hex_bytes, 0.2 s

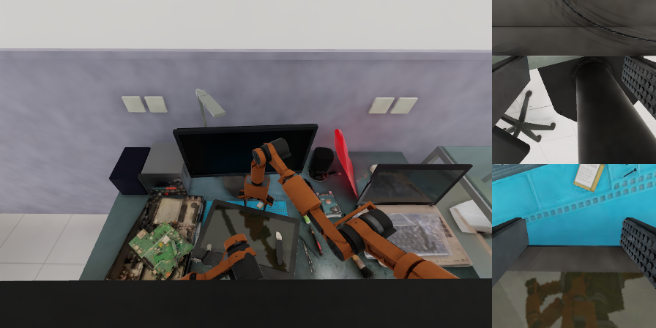R 36 790 427, 0 100 4, 97 1 -26, 71. L -26 800 159, -1 100 -2, 97 0 -26, 71. Base. Camera 864, 0 77 64, 100 0 0

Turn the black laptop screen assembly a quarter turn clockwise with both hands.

7F589D7FC7F980792A0007FA75D7FE80B7FA928024800800800
